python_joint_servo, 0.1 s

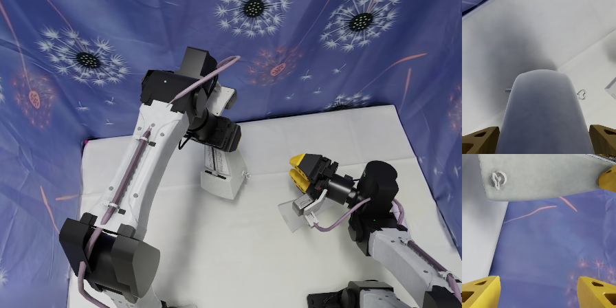R joints -5 71 19 32 -55 -107, 303 -122 154, 61 77 -19, 12 15 98, 50. L joints -21 108 109 -76 13 5, 369 52 209, 17 -30 -94, -48 -86 18, 59. Camera 39 46 796, 44 -3 -90, -8 -100 -1
right.servo_j([-0.095, 1.242, 0.324, 0.566, -0.957, -1.868])
right.gripper.move(0.050)
left.servo_j([-0.362, 1.880, 1.909, -1.325, 0.225, 0.094])
left.gripper.move(0.059)

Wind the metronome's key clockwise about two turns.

right.servo_j([0.019, 1.369, 0.320, 0.705, -0.897, -1.932])
right.gripper.move(0.044)
left.servo_j([-0.359, 1.867, 1.972, -1.335, 0.261, 0.112])
left.gripper.move(0.017)
